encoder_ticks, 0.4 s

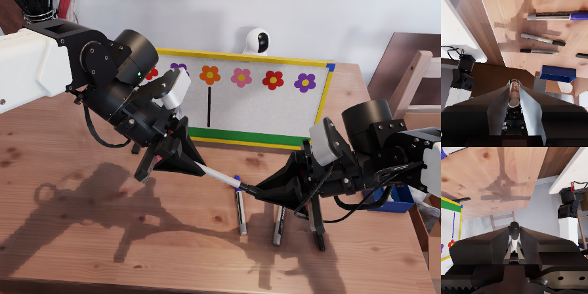R joints 16 89 55 -31 -57 -49, 266 -73 174, -1 89 -46, -98 8 17, 15. L joints -27 101 89 -63 46 59, 281 28 207, -18 -72 -67, 98 -9 -17, 12. Camera 2 -11 586, 65 1 -76, 5 -100 3
2227,3055,2675,1697,1397,1489,15,1742,3199,3057,1329,2574,2725,12

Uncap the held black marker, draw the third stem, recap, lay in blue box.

2231,3057,2677,1705,1402,1498,0,1737,3200,3053,1338,2571,2715,0
